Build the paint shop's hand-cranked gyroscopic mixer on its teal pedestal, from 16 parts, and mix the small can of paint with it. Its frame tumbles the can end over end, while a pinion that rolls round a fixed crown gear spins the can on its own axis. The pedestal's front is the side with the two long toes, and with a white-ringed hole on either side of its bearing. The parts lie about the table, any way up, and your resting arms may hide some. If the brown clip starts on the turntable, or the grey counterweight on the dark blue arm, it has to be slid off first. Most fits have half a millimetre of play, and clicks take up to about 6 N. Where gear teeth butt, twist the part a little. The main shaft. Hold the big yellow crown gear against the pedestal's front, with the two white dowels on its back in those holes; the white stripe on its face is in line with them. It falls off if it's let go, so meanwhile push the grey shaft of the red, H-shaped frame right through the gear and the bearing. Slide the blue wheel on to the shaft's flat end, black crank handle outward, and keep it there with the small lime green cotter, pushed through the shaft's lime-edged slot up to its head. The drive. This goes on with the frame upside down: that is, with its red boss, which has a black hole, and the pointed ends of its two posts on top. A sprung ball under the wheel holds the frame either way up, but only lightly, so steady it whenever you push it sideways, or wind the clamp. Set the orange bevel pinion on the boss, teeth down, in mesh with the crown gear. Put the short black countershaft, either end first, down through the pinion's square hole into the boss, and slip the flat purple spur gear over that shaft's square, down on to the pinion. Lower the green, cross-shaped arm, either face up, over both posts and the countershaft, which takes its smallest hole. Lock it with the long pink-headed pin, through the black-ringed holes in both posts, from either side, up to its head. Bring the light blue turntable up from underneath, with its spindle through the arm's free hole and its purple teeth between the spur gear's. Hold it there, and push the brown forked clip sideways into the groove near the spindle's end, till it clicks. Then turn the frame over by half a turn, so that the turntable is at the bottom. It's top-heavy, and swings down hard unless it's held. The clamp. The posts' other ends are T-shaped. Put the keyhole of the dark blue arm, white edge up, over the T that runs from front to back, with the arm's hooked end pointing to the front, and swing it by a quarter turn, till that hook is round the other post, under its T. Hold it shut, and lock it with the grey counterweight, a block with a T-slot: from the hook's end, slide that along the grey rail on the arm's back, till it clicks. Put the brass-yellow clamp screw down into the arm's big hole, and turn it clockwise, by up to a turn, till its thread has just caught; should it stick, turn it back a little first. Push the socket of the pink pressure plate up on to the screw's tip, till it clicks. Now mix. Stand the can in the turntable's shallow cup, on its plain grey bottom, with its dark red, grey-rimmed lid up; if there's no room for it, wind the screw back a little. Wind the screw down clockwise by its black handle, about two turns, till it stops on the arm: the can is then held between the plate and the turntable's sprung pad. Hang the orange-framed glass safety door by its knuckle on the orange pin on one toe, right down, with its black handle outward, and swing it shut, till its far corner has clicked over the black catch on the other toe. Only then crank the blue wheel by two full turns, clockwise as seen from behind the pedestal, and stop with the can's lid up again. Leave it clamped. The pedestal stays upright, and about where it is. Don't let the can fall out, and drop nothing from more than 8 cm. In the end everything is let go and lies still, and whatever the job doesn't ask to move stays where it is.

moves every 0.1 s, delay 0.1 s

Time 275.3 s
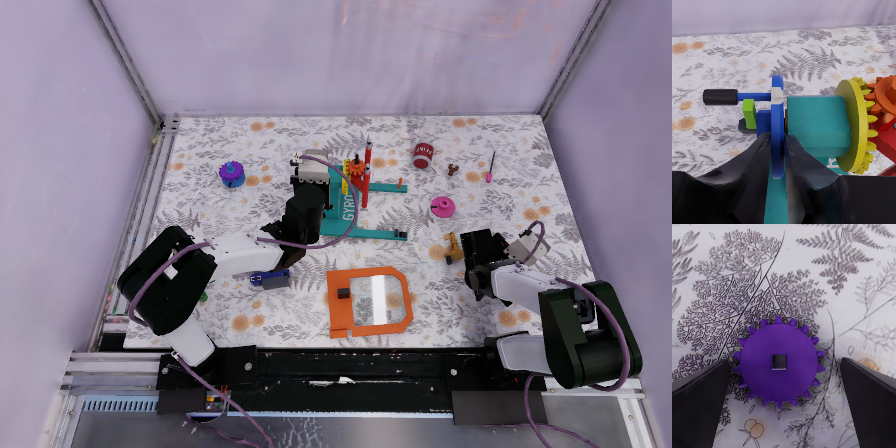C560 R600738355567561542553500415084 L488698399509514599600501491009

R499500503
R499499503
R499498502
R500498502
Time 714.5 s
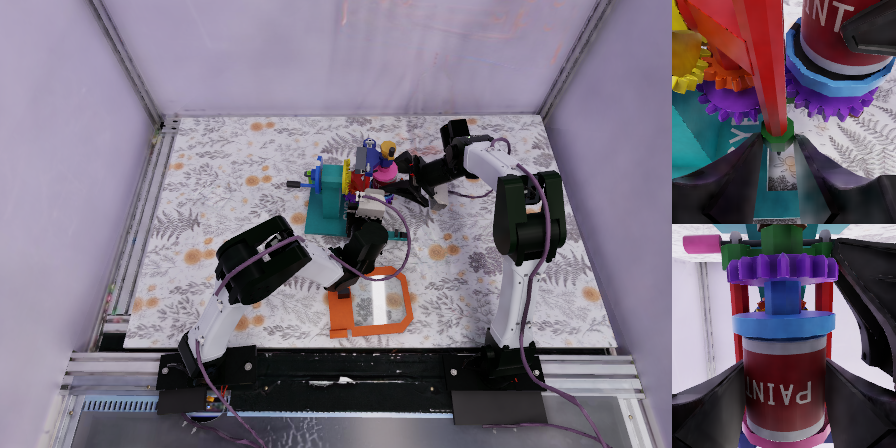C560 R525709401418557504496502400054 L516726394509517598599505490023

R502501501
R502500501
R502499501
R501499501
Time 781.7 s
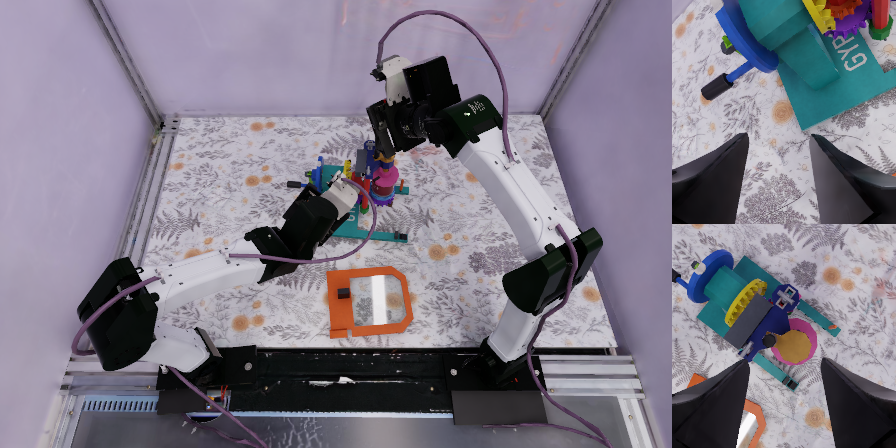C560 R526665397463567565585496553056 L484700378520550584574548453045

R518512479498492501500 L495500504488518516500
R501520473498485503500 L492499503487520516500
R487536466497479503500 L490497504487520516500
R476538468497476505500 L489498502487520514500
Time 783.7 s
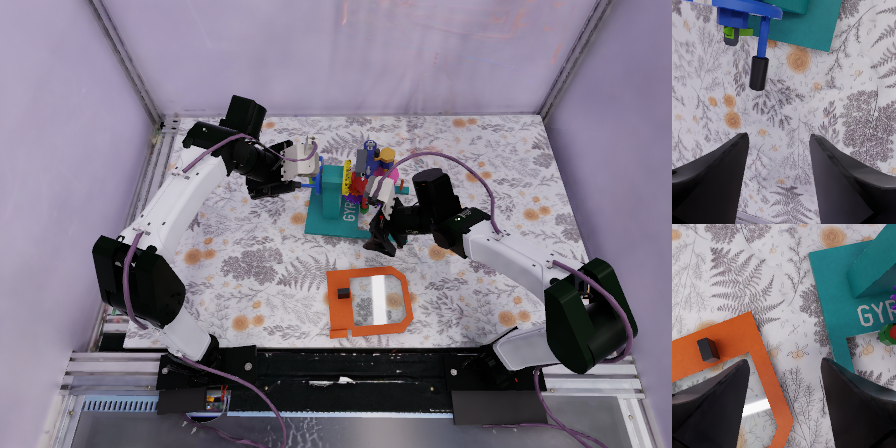C560 R512708363416550521524500597056 L467690389549583526503529404045

R483531458498478508500 L512511514492517489500
R486525462499480507500 L512509504493514491500
R488521463498482507500 L512505499494511492500
R490520465497484505500 L512503500495508493500
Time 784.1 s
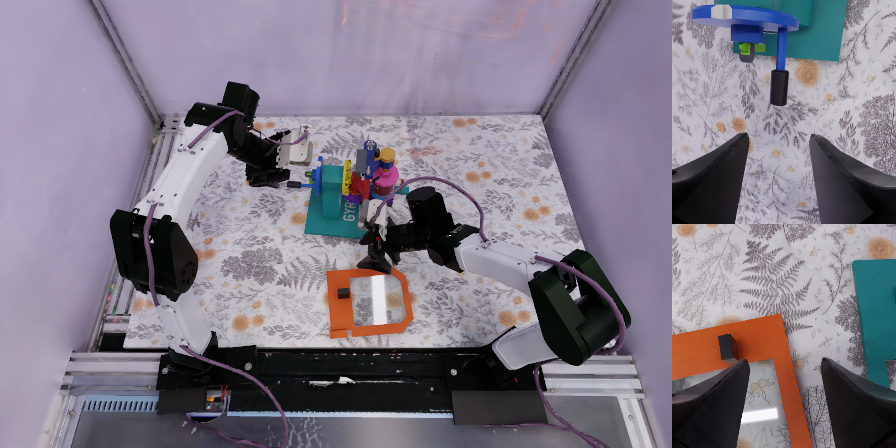C560 R509714355411544509510498600056 L467692395556581518494526404045

R493519467496486504500 L509506501494506494500
R495517471496488503500 L508508500494505495500
R497517472495489502500 L507508499494504495500
R498517472494489502500 L507508498494503496500
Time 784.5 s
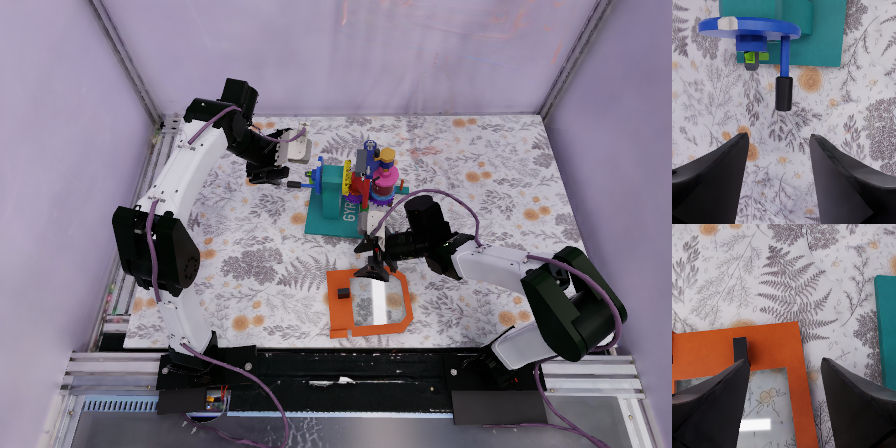C560 R507716352409540504503496600056 L468692396558580516491526404045

R498517471494489501500 L507507497495503496500
R499518470493490501500 L507507497495503496500
R499518470493490500500 L507507498495503496500
R500517472493491500500 L506506498495502497500
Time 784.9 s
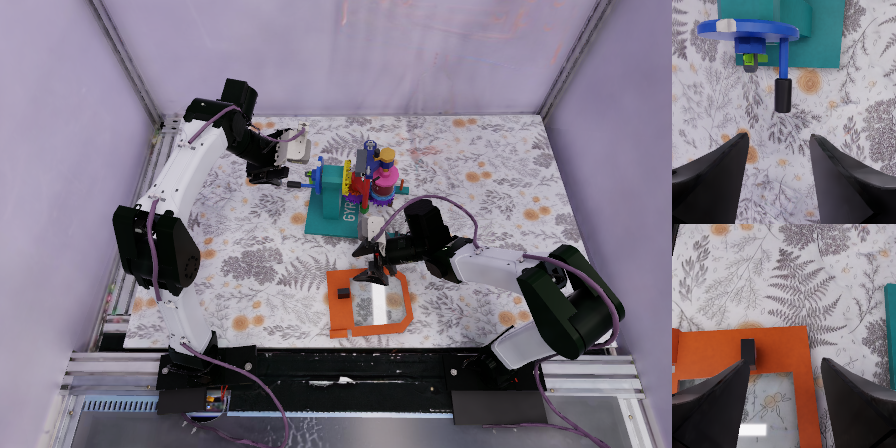C560 R506717349408538501498494600056 L469693395560579514490524404045

R501516475493492499500 L504505499496501498500
R501514477492493499500 L502501498
R501514478492494499500 L501498499
R502514478492494498500 L500497500
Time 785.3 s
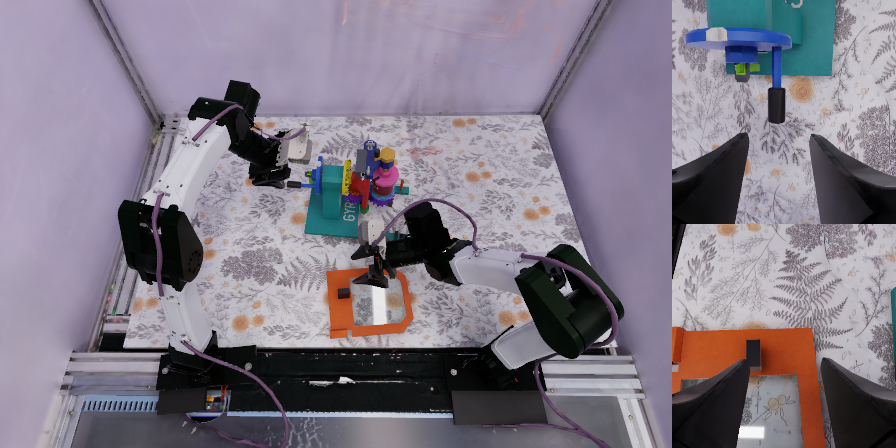C560 R506718349407537499497494600056 L470694395561578510490521403045

R502515478492494498500 L500498501
R502514481492495498500
R502510486493497498500
R502506492496498499500
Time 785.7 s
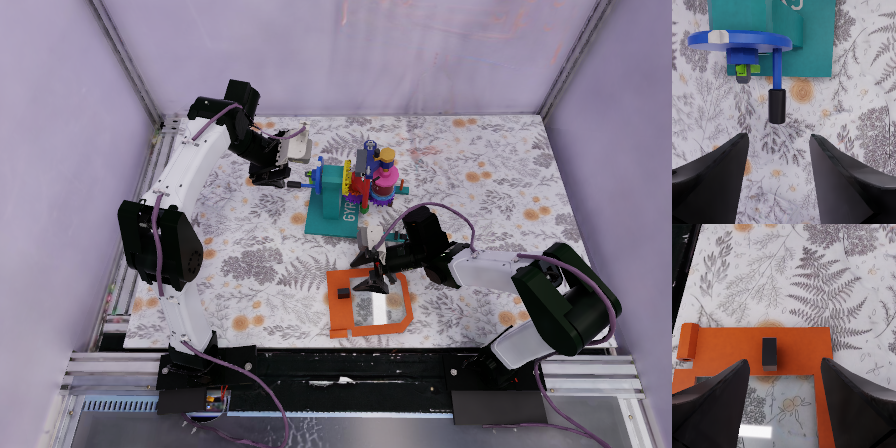C560 R506721344408538493492498600056 L470694395562578510490521403045

R502502496
R501501498
hold
hold
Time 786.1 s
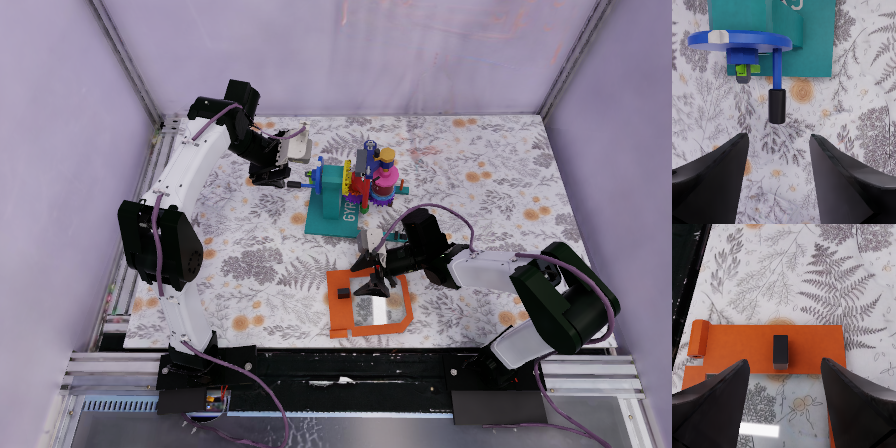C560 R506721343408538491491501600056 L470694395562578510490521403045

hold
hold
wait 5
R497506501500501499471
R493513501499501499471
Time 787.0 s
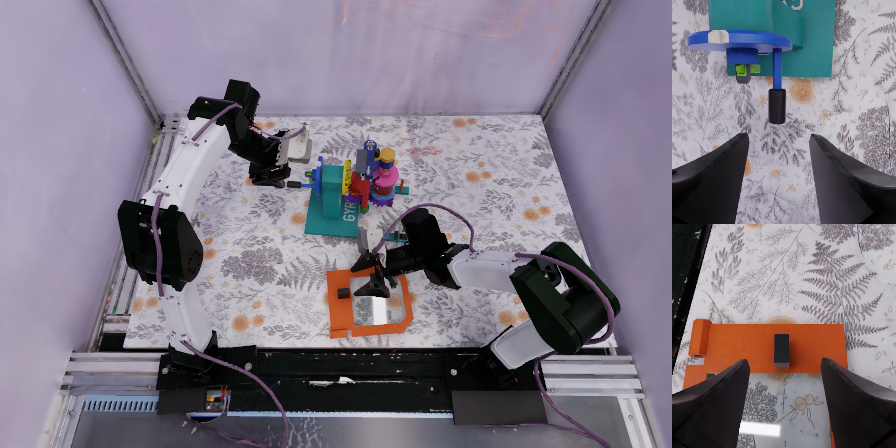C560 R506721343408538491491501600048 L470694395562578510490521403045

R489520500499501499479
R487523501
R487519503501503500500
R488509507503503501500
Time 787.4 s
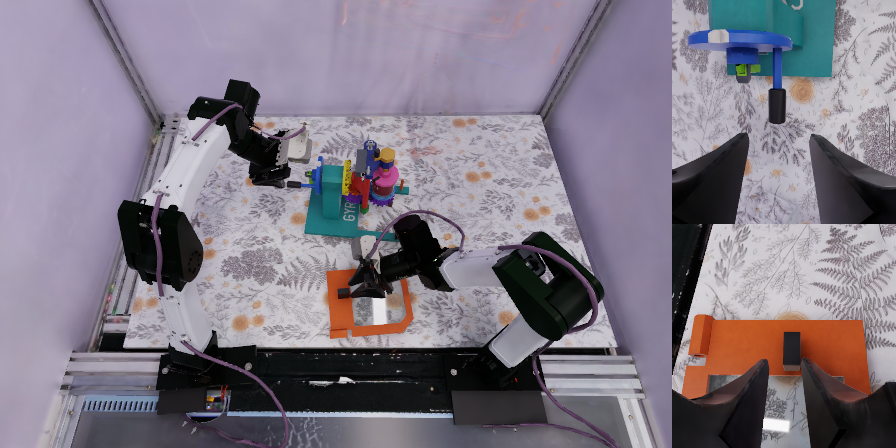C560 R504729340409540488489506599027 L470694395561578510490521403045

R489505508504503502500
R490504508503503502500
R491506508503503501500
R492507507502503501500
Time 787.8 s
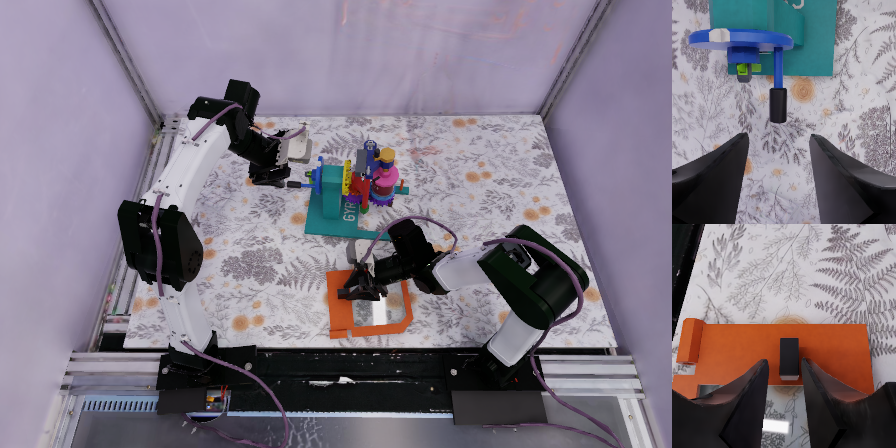C560 R501732341409540488489505599027 L470694395561578511490521403045

R493505507503503501500
R493504506503503501500
R493504506503503501500
R494504506502502501500
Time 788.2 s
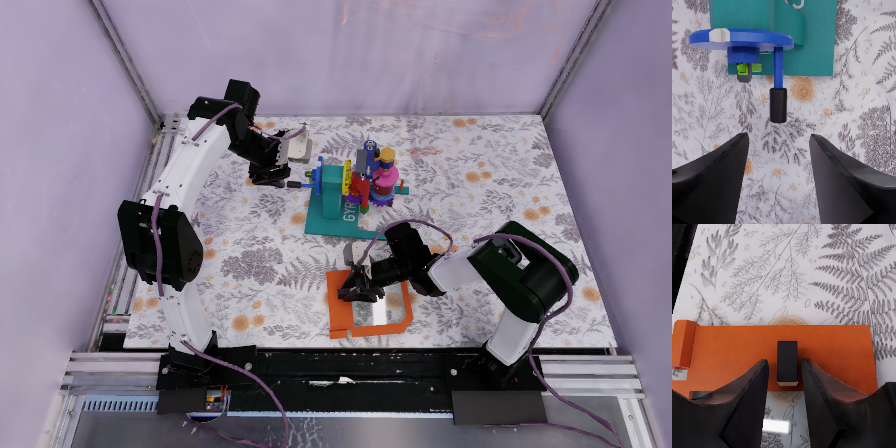C560 R500733341409540489490504599027 L470694395561578511490521403045

R495503506502502501500
R496501506502502501500
R496498506503502502500
R497497506503502502500
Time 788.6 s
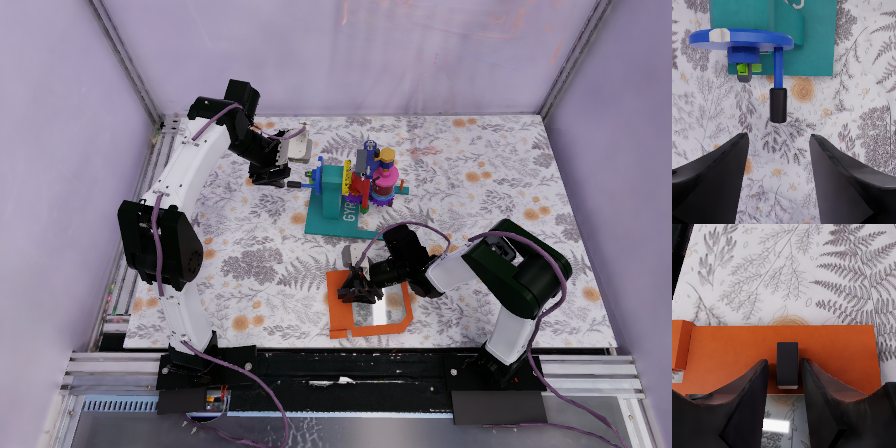C560 R500735341409540489490505599027 L470694395561578511490521403045

R497498506502503501500
R498499505502502501500
R498500505
R499500503
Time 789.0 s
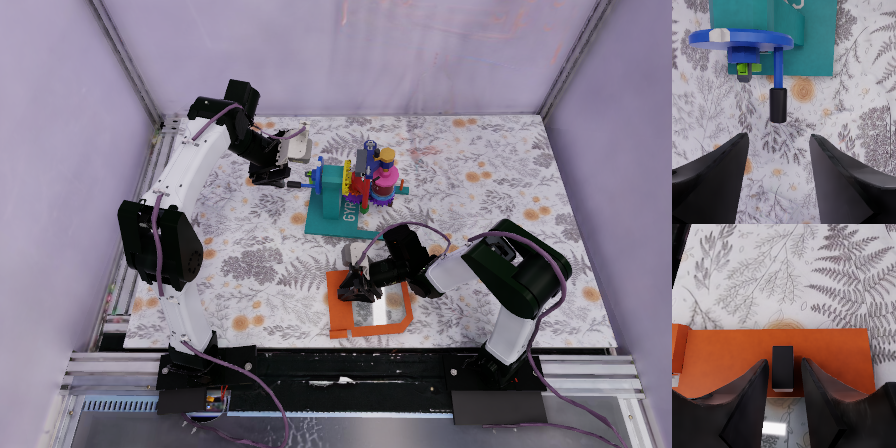C560 R499734342409540491491503600027 L470694395561578511490521403045

R499500502
hold
hold
R500500500500500500473
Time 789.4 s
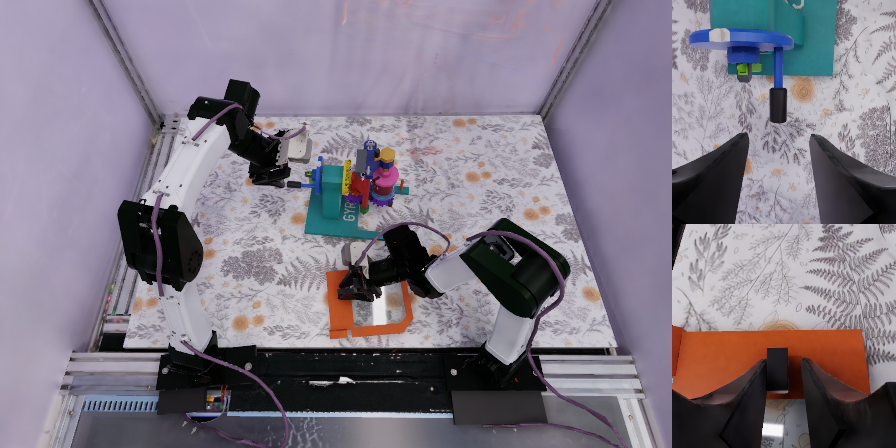C560 R499734342409540492492502600027 L470694395561578511490521403045

R500500499499500500473
R500500500500500500483
R500500499500500500487
R500500500500500500487
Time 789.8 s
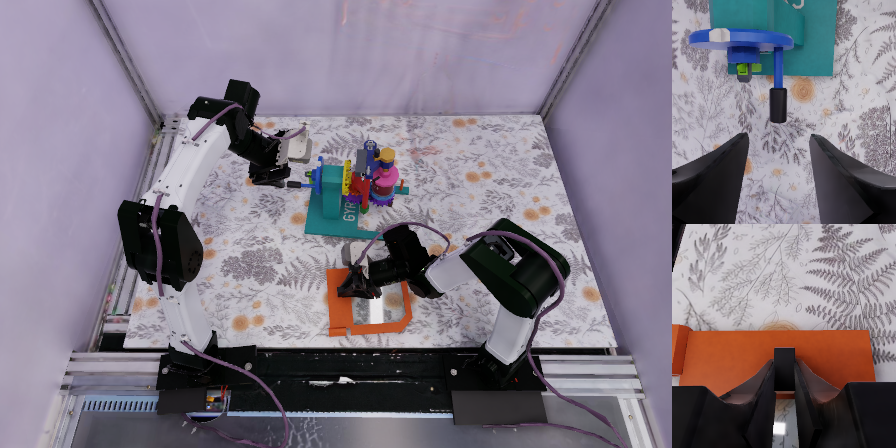C560 R499734342408539492492502600014 L470694395561578511490521403045

R500500500500500500487
R501488500
R501476500
R501466499
R499456500
R496463503
R495474504
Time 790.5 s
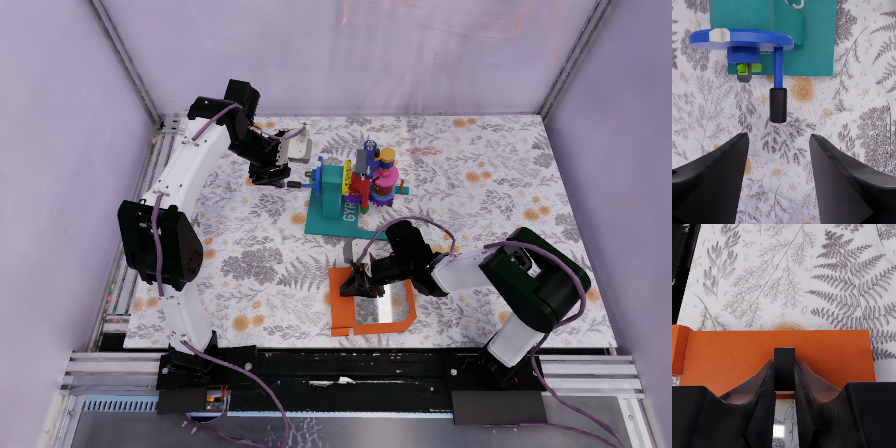C560 R500727341409540492492503600014 L470694395561578511490521403045

R496485503
R497489502
R496487504
R495486505
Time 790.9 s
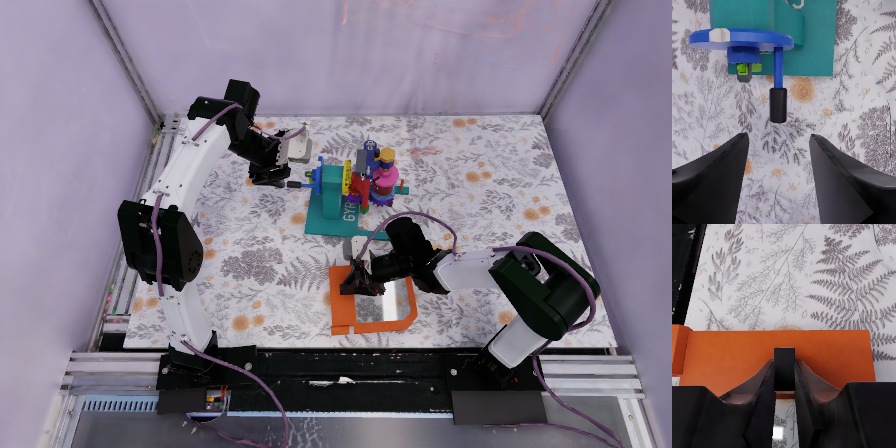C560 R500727341409542491493505600014 L470694395561578511490521403045

R494485505502500503490
R495486504502500503490
R497491502
R499496500
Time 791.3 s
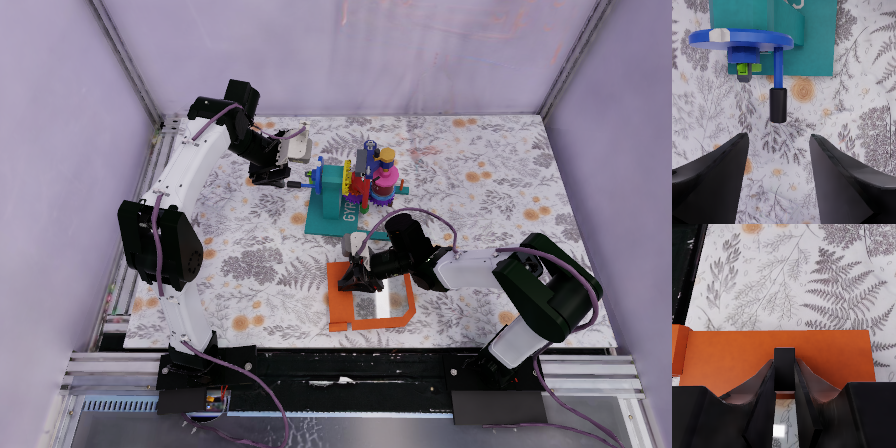C560 R499723342409540492493502600014 L470694395561578511490521403045

hold
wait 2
R505490501
R510478502
R520458498
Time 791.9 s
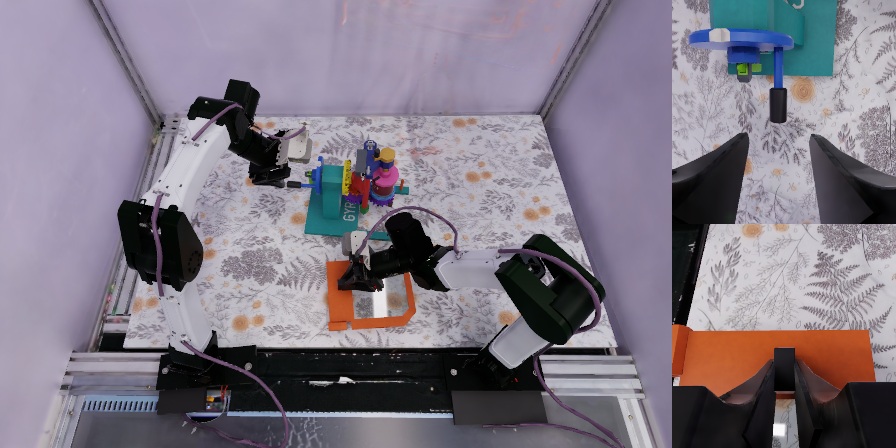C560 R499722342409541492493504600014 L470694395561578511490521403045

R528441494501499500490
R537438484
R541444474498498498490
R542463468492499495490
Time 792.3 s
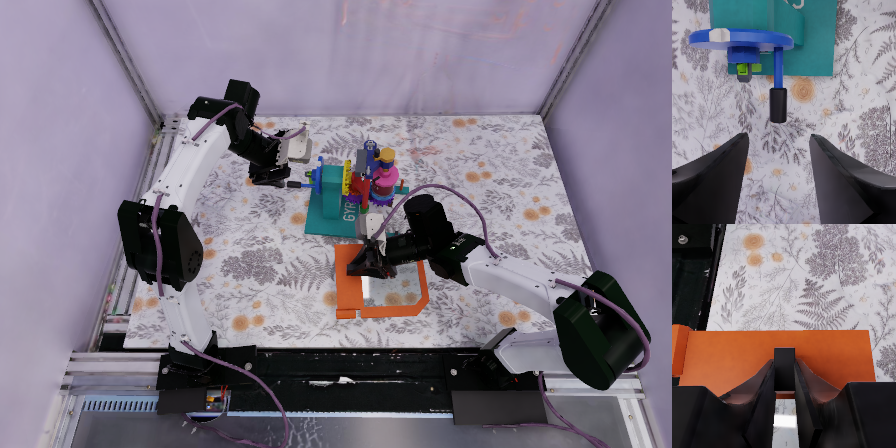C560 R507698341407536497495495600014 L470694395561578511490521403045

R540479469487501493490
R531496483481506491490
R523506497477511490490
R517511507474514489490
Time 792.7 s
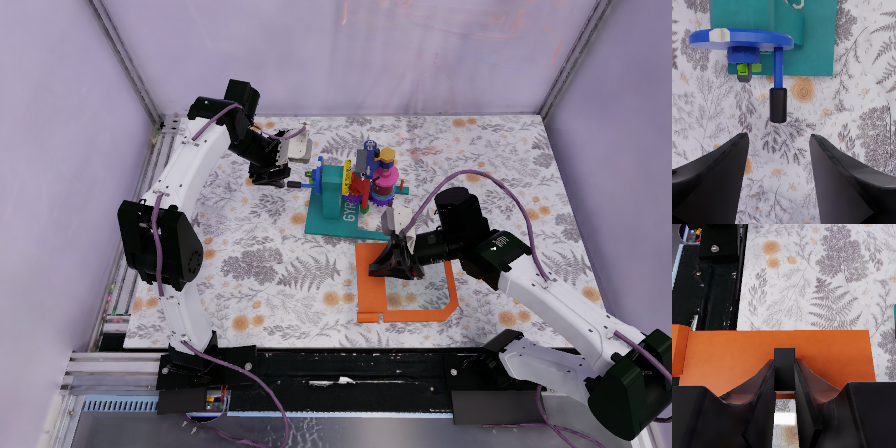C560 R516689335408539498499504600014 L470694395561578511490521403045

R514511513473516490490
R513510518473518490490
R513510519474520490490
R514510519474521491490
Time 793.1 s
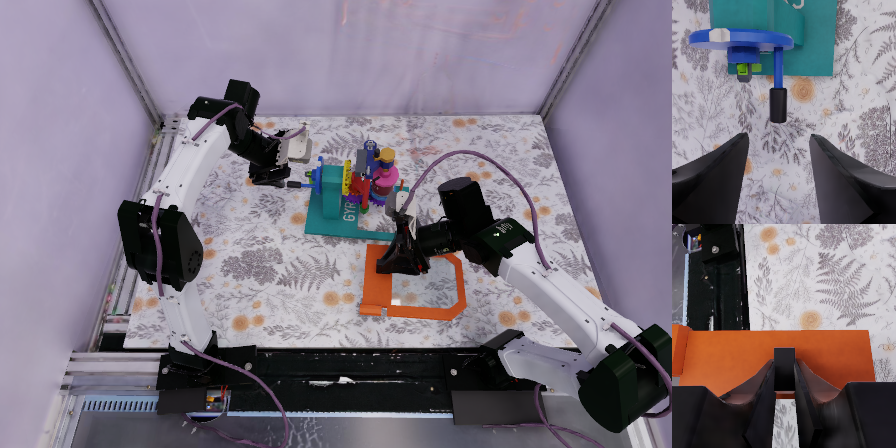C560 R519690340411546501515526596014 L470694395561578511490521403045

R515509519474521491490
R515509519474522492490
R515509519474522492490
R515509518474522492490
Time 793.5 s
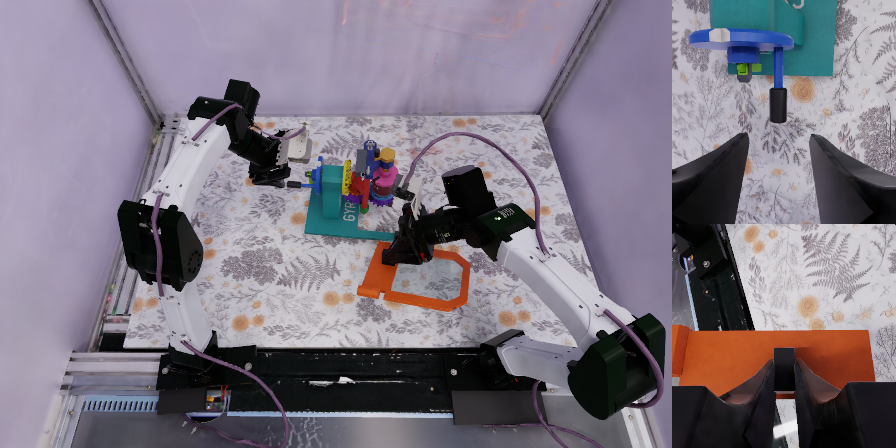C560 R522690345415552508534543584014 L470694395561578511490521403045

R516509518473522492490
R516509518474522493490
R517509517474523493490
R517509516474523493490
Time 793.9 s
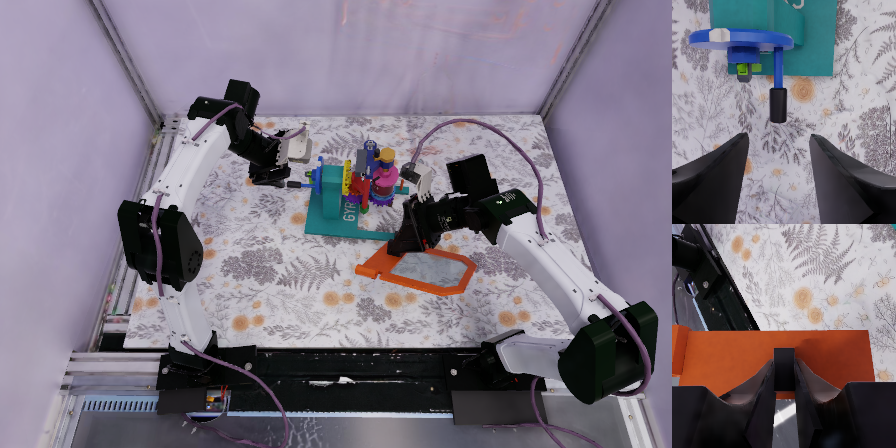C560 R526690350419558513551556565014 L470694395561578511490521403045

R518508516473523494490
R518508517474523494490
R519510516473523494490
R519510515474523495490
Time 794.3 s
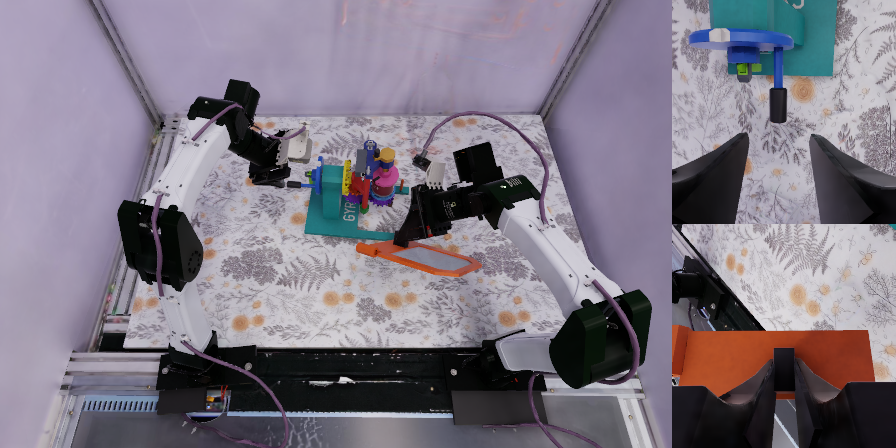C560 R530689356425564517564565541014 L470694395561578511490521403045

R519509514474524495490
R519509514474524495490
R519509514474524495490
R520509514474524496490
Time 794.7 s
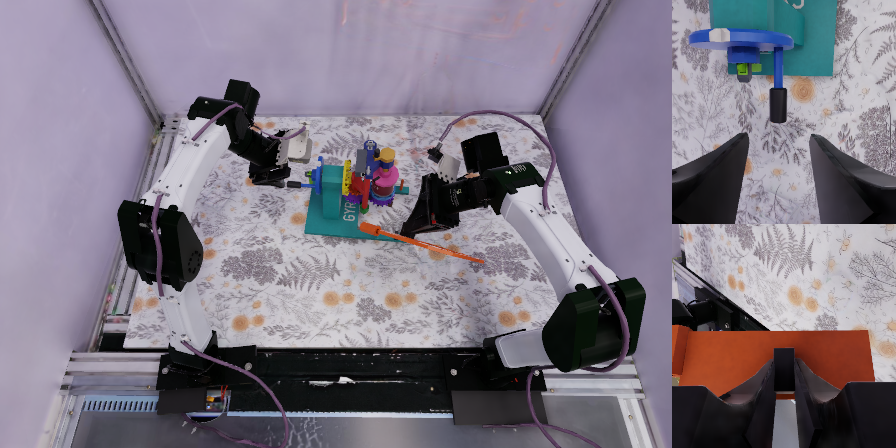C560 R535689361430569519572568514014 L470694395561578511490521403045

R521511513474524496490
R522511512474525496490
R522510512474525496490
R522510512474525497490
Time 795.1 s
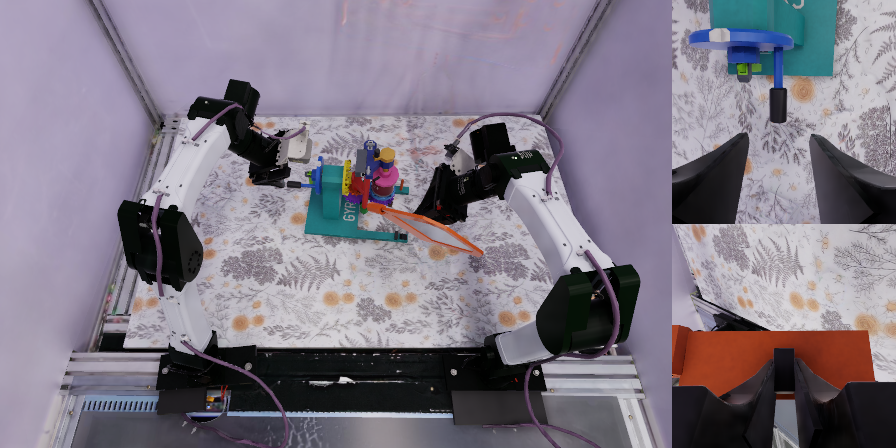C560 R539690365436574521573567489014 L470694395561578511490521403045

R523510512474525497490
R523511511474525497490
R523511510474525497490
R524511509474525497490
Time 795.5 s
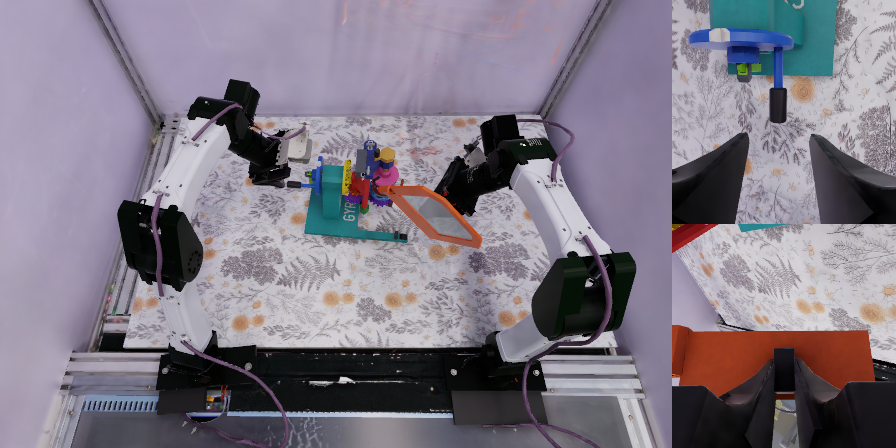C560 R545690371442579520567560457014 L470694395561578511490521403045

R525511508474525497490
R526512507474525497490
R526513506474526497490
R526513505474526497490
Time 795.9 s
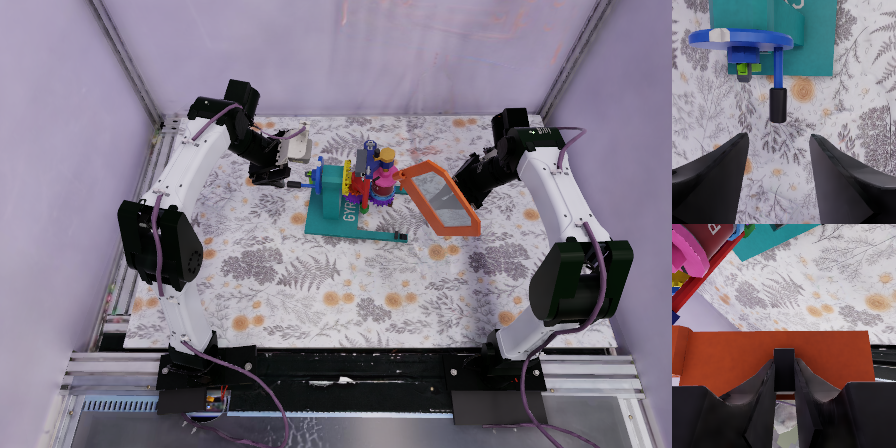C560 R552690375448583519556550433014 L470694395561578511490521403045

R526513505475526497490
R526513505475525498490
R527515506475525498490
R519523513475520497490
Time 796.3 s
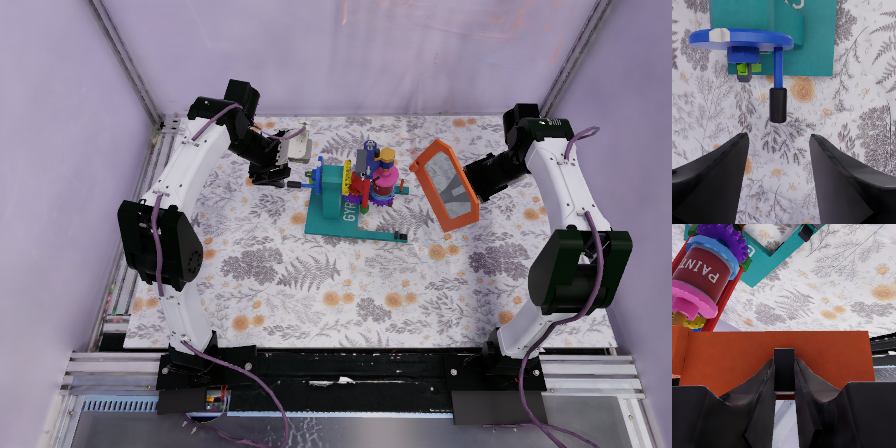C560 R558691379453587516538537415014 L470694395561578511490521403045

R511531521475514497490
R504532520478509497490
R501537519479505497490
R497538516481503497490
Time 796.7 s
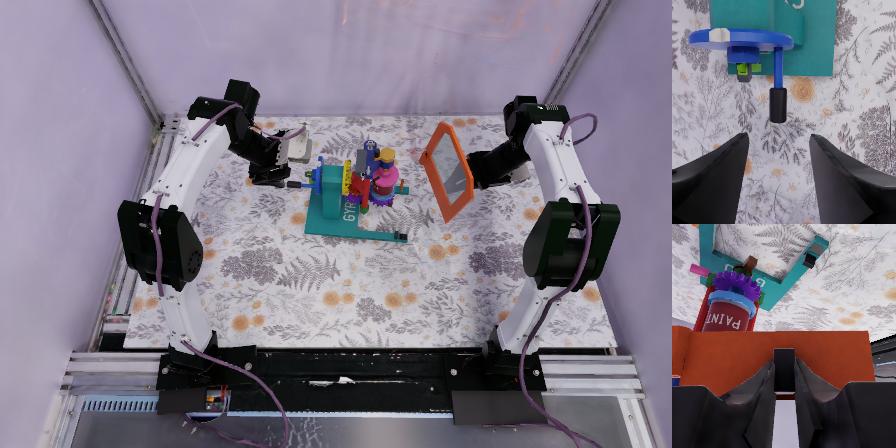C560 R561698388457590508528522407014 L470694395561578511490521403045

R494538517482501497490
R496533510484501497490
R496534505485501497490
R496530500486501497490
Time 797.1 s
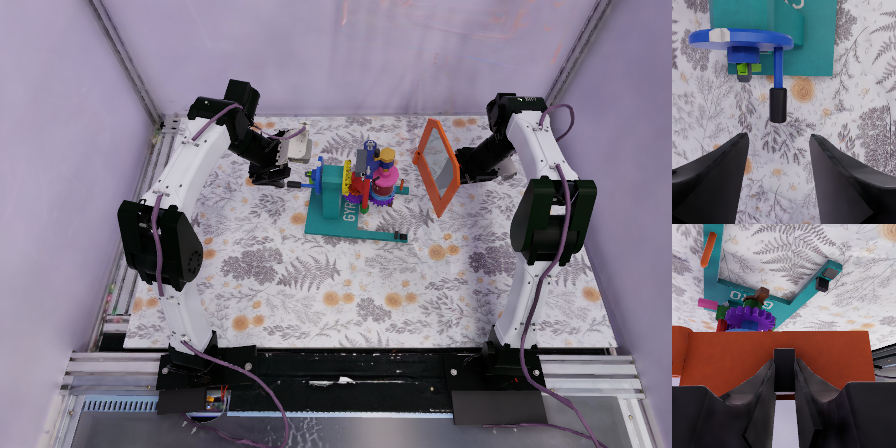C560 R559707396458591501528513405014 L470694395561578511490521403045

R495528500487500498490
R495527499488500498490
R497523494488500498490
R497520491489500498490
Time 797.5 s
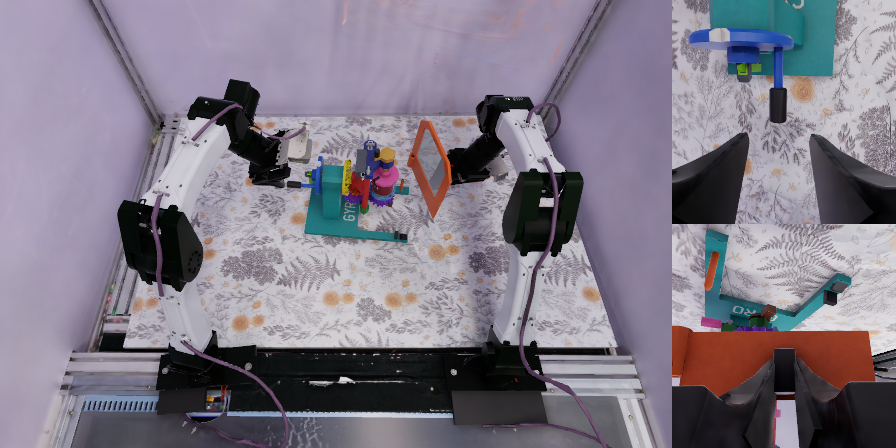C560 R557712400459591497527509404014 L470694395561578511490521403045

R496516491491500499490
R495516490492500499490
R494518491492500499490
R495519491492500499490
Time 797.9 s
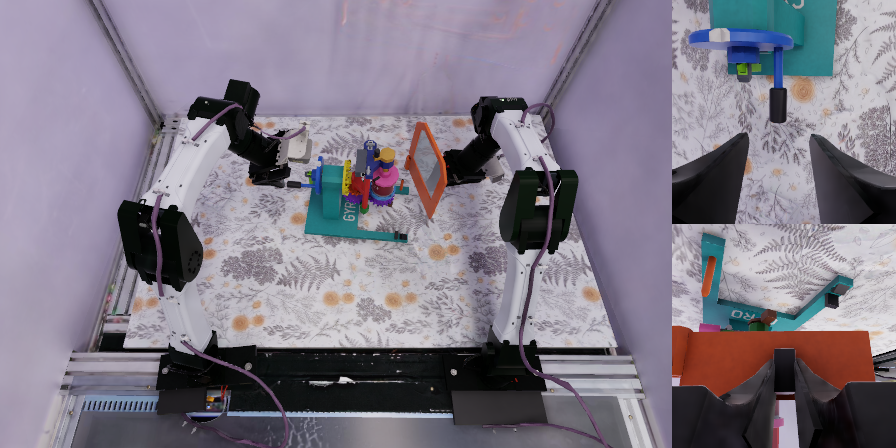C560 R555713400460591496527508404014 L470694395561578511490521403045

R495521491492500499490
R496522490491500499490
R498522490491500499490
R499522488491500499490
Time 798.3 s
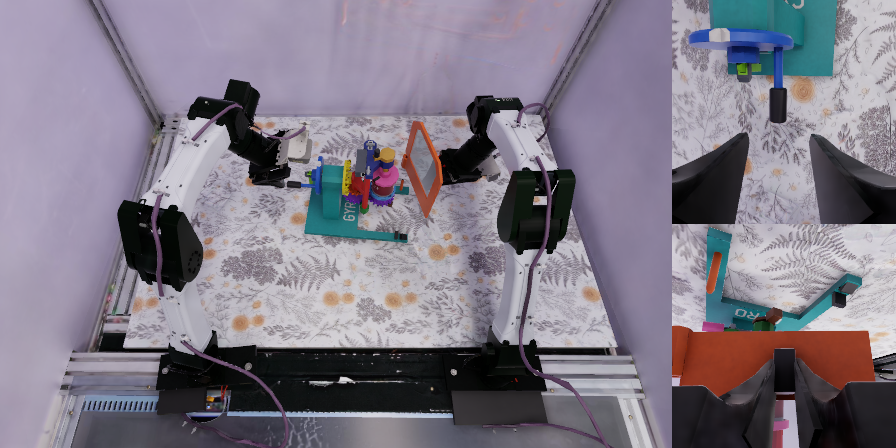C560 R553713401460591497527509404014 L470694395561578511490521403045

R501520488491500499490
R501519487491500499490
R501518487491500499490
R501518487491499499490
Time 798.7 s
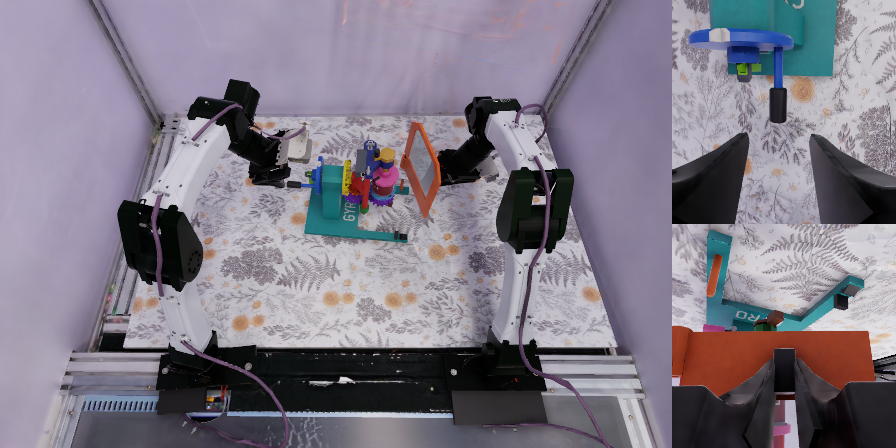C560 R553714401460591497527509404014 L470694395561578511490521403045

R501516488491499499490
R501512490493499499490
R501505491495499499490
R501499493
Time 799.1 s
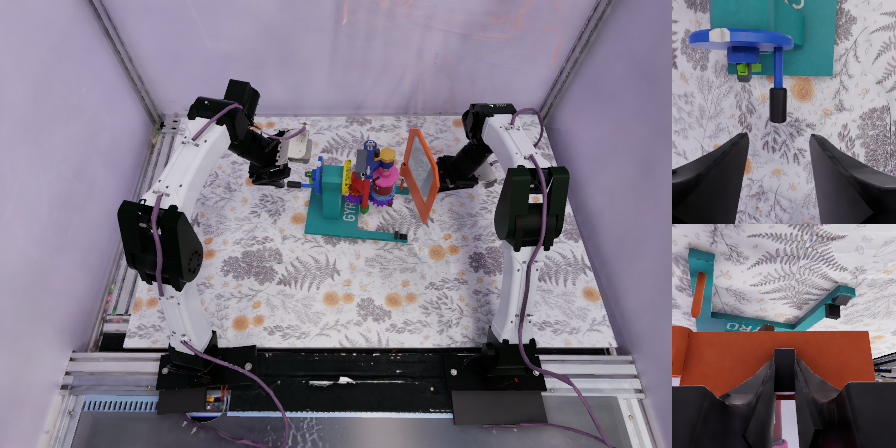C560 R553719399460591491527502404014 L470694395561578511490521403045

R501497496
R500497498
R500497500
R500497501
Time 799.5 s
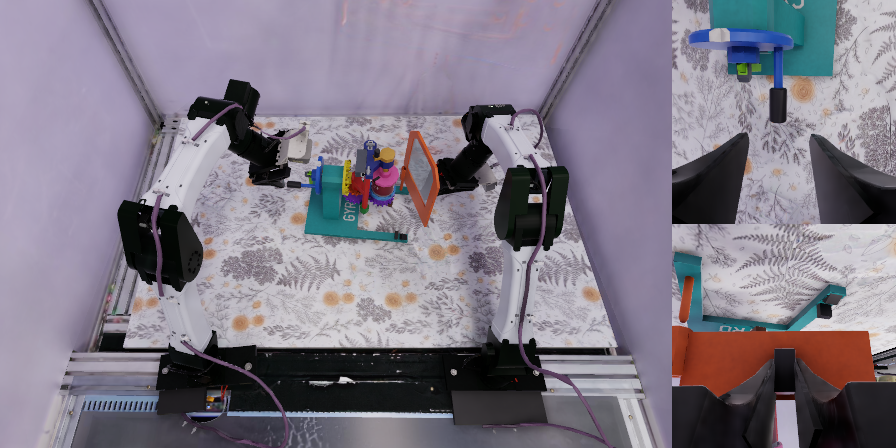C560 R553719398461591489527500404014 L470694395561578511490521403045

R500497501
R500497501
R500497502
R500497502
R500497502
R500497502
R500498502
R500499502
R499501502
R499503502502501500490
R499505502
R499507502
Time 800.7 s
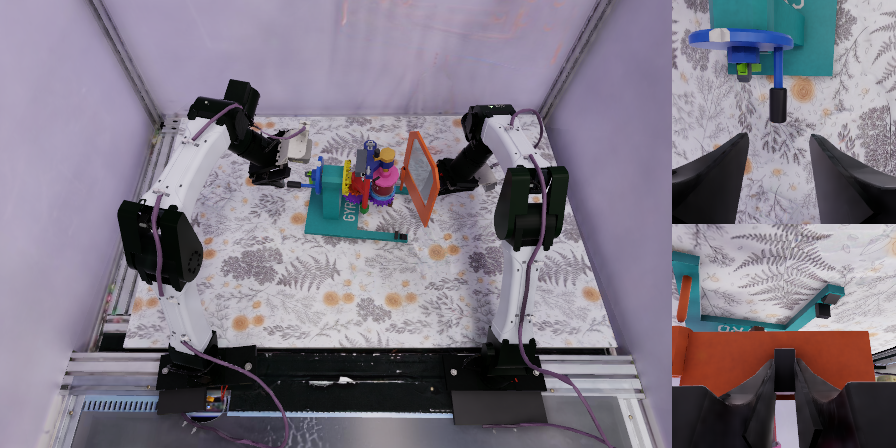C560 R553720398461591489528500404014 L470694395561578511490521403045

R500508501
R500508502
R500509502
R500508502
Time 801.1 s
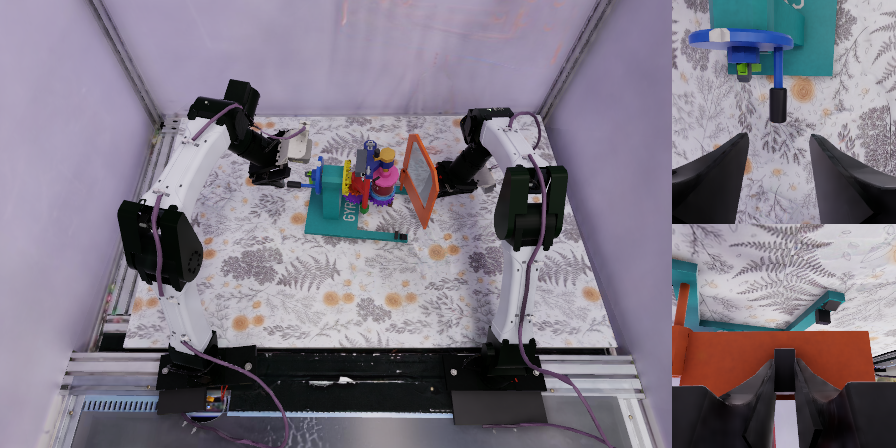C560 R553722397461591489528500404014 L470694395561578511490521403045

R500509502
R500508501
R499507501
R499505501
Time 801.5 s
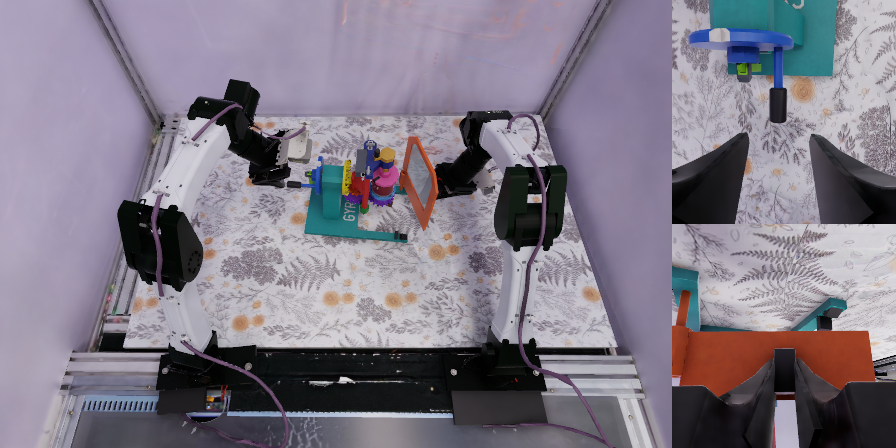C560 R553723398461591489528500404014 L470694395561578511490521403045

R499504501
R499503501
R499503501
R499502501
